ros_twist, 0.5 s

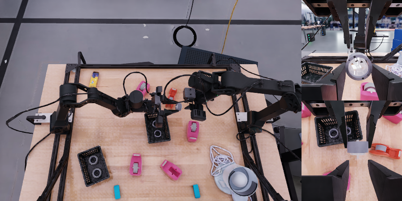R 49 -122 207, 1 45 -89, 100 -3 0, 24. L 51 -78 178, -2 -100 -1, -100 2 0, 34. Camera -302 61 1060, 40 -3 -92, -1 -100 3

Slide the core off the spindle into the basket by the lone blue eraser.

right_twist: {linear: {x: -0.001, y: -0.007, z: -0.018}, angular: {x: 0.38, y: -0.01, z: 0.00}}
right_gripper: {position: 0.016}
left_twist: {linear: {x: 0.000, y: 0.000, z: 0.000}, angular: {x: 0.00, y: 0.00, z: 0.00}}
left_gripper: {position: 0.000}
